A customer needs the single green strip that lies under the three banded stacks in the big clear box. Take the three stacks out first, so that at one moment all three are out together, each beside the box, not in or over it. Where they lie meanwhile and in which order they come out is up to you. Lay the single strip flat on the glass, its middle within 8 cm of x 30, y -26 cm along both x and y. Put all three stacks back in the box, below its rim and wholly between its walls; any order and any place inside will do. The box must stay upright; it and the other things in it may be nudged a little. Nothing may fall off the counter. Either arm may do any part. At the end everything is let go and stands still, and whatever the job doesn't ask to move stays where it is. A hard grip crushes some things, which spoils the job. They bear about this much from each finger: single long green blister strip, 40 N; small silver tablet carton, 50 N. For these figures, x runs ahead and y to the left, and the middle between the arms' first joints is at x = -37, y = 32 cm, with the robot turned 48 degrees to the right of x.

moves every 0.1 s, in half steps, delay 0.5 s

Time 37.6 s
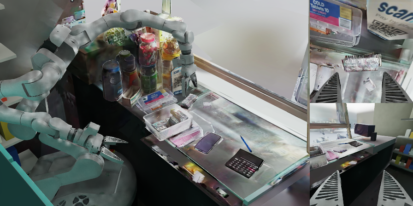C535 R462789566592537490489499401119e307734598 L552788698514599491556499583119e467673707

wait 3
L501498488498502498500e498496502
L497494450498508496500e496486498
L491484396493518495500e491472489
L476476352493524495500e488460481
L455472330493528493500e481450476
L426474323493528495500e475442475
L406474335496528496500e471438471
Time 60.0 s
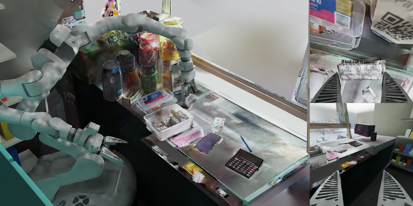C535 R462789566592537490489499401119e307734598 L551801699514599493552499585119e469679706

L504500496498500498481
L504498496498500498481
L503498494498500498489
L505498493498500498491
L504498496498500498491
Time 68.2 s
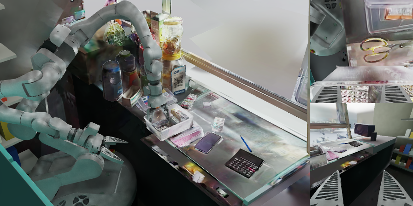C535 R462789566592537490489499401119e307734598 L504803641510599487580499561118e460656692

L498474496
L498470496
L498466496
L500466496
L500466496
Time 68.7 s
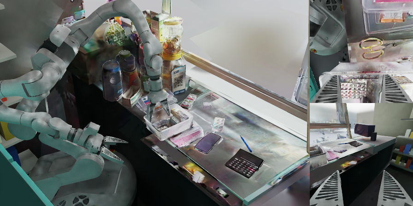C535 R462789566592537490489499401119e307734598 L505796641511599487580499560118e457652693

L499464494
L499474494
L502474496500500500484
L500470496500500500484
L502476496498498500493
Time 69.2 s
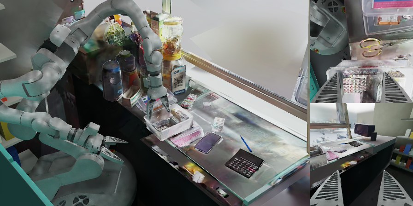C535 R462789566592537490489499401119e307734598 L504790642510599487580499560118e455649693

L500476496498498500486
L500470496498500500485
L499474494498500500492
L502486496
L502494498
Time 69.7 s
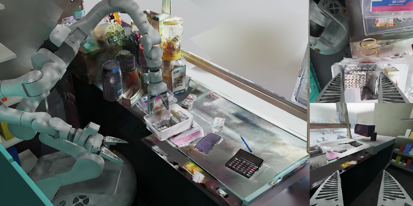C535 R462789566592537490489499401119e307734598 L504784642511599488580499560097e452646694

L502496498
L502496498
L502496498
hold
hold
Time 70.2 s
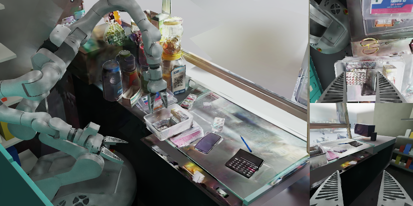C535 R462789566592537490489499401119e307734598 L504781641510599487580500560084e451644694

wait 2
L505500493498496498500e502500498
L526498477493490495500e506506499
L560496459485480492500e515516504
L591494448479466488500e523526508
L620492453474452485500e527532511
L642490471474442485500e530538515
L659490505476430486500e534546516
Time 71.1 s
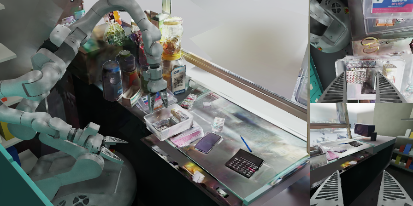C535 R462789566592537490489499401119e307734598 L506780639512598485578500563084e452645695

L662498545479418490500e534550518
L651514592483410494500e532552519
L625530633488404501500e532554519
L586548664493402511500e530558519
L541564677496402521500e528558517
